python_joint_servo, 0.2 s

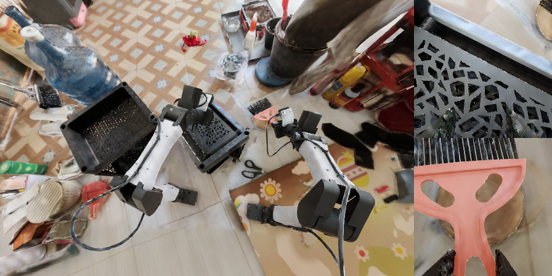R joints -7 100 63 -15 -23 -29, 444 -218 110, 62 31 -73, 49 -87 4, 34. L joints -11 89 84 -52 11 -3, 381 122 218, 48 -28 -83, -25 -95 18, 41. Camera 89 16 777, 31 15 -94, 19 -98 -10
right.servo_j([-0.121, 1.739, 1.102, -0.263, -0.396, -0.512])
right.gripper.move(0.034)
left.servo_j([-0.195, 1.558, 1.466, -0.912, 0.184, -0.054])
left.gripper.move(0.041)

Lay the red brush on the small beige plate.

right.servo_j([-0.132, 1.817, 1.027, -0.039, -0.412, -0.488])
right.gripper.move(0.000)
left.servo_j([-0.192, 1.564, 1.378, -0.764, 0.220, -0.022])
left.gripper.move(0.040)
